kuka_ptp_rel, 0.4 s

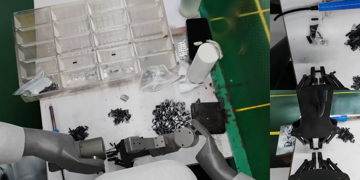R joints -12 18 -28 -94 -9 -4 57, 213 76 37, -1 93 -38, 100 1 0, 5. L joints -91 29 133 -123 95 -53 -17, 212 108 37, 0 0 -100, 100 1 0, 13. Camera 105 17 1117, 28 -5 -96, -19 -98 0

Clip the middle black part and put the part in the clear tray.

R: PTP_REL {A1 0.18, A2 -0.82, A3 -0.65, A4 0.30, A5 -0.74, A6 0.33, A7 -0.50}
R: GRIP(0.0)
L: PTP_REL {A1 0.02, A2 0.01, A3 -0.01, A4 -0.02, A5 0.02, A6 0.03, A7 -0.06}
L: GRIP(0.0)
